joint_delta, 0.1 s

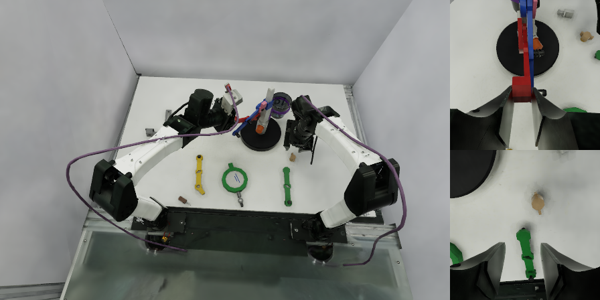R joints 21 91 75 -58 7 26, 294 -205 131, 29 -4 -96, -12 -99 0, 45. L joints -32 81 65 -12 19 11, 336 43 235, 55 -71 -44, -80 -60 -2, 20. Camera -159 42 930, 47 3 -88, 6 -100 0

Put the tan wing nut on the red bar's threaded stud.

R458588524465450447501 L506498488514487484480
